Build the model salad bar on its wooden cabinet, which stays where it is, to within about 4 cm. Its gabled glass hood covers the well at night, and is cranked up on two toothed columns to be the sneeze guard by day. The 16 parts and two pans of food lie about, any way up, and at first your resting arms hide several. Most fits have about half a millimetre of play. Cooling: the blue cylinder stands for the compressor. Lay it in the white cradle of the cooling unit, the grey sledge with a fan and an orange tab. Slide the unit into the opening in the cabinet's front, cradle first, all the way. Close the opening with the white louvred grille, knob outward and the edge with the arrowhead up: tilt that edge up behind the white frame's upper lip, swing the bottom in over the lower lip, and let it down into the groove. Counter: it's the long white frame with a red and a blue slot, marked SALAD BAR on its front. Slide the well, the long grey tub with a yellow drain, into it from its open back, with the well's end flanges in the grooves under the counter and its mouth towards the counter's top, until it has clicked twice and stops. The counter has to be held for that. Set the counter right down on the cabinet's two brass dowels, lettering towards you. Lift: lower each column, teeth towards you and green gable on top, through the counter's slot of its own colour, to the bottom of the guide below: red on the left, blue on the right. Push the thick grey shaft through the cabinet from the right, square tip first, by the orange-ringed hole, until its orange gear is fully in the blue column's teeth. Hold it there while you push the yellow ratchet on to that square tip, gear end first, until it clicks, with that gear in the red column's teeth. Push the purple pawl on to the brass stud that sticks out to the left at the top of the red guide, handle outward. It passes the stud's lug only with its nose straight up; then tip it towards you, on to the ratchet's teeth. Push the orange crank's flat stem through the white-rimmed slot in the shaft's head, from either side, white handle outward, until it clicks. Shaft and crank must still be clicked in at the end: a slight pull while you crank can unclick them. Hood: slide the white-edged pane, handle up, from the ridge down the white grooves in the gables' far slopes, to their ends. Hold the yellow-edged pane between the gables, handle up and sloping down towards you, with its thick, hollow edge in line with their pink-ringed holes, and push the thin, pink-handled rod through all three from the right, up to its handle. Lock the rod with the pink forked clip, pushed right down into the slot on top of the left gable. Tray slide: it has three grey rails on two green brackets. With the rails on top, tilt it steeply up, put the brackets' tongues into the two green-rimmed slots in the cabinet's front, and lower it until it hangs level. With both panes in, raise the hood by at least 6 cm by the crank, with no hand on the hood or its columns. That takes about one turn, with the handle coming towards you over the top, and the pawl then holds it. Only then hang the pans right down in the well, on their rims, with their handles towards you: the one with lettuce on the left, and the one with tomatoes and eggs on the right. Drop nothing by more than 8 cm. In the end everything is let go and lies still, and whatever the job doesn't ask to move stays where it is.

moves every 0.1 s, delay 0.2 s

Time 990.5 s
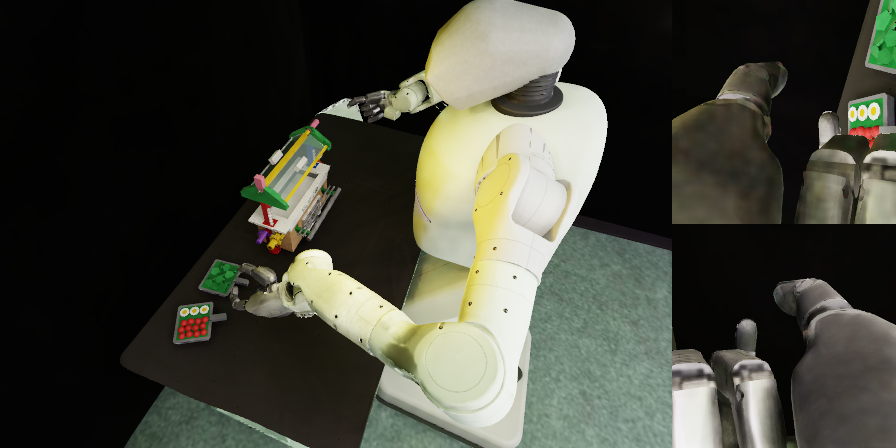C549 R512671531403504477512425435026e631614516 L445676352434520572473584452041e543620283

L503512497511491488500
L504512498511490489500
L505512499511490489500
L505511500511491489500
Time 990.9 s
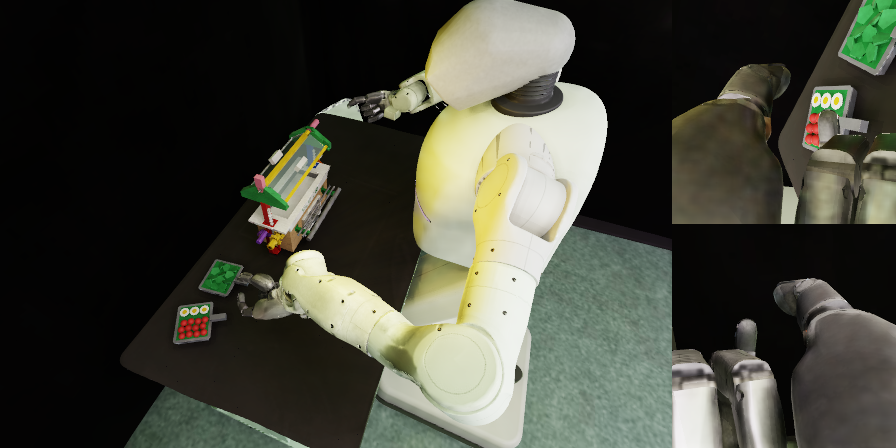C549 R512671531403504477512425435026e631614516 L446681350427522565495593464037e543622284

L504511501511491489500
L504512502512491489495
L505512503512492489495
L505511504512492489500e498503502
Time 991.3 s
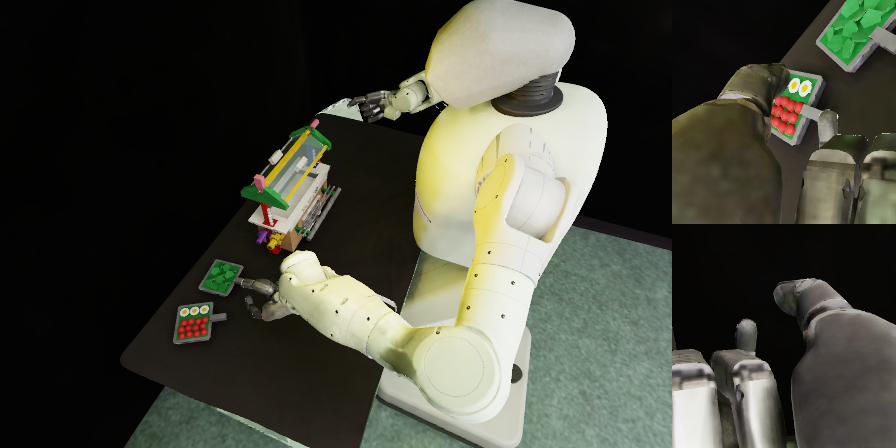C549 R512671531403504477512425435026e631614516 L448686350422523559515597482035e543625285

L505511505513491489500e498502502
L504508505513491490500
L504509506513492490500
L504510507513492490500
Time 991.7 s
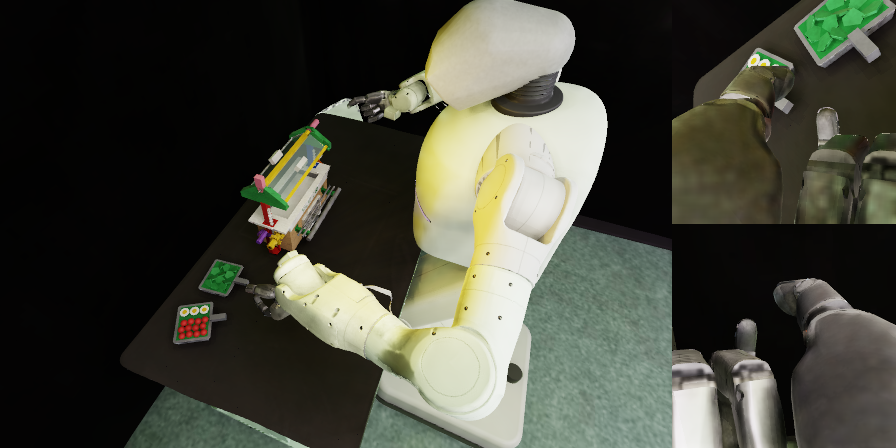C549 R512671531403504477512425435026e631614516 L450690352419526553532595503032e543627286

L505509508513492490500
L504508508513492490500
L503508509513492491500e497503503
L502508509514492491500e496501503
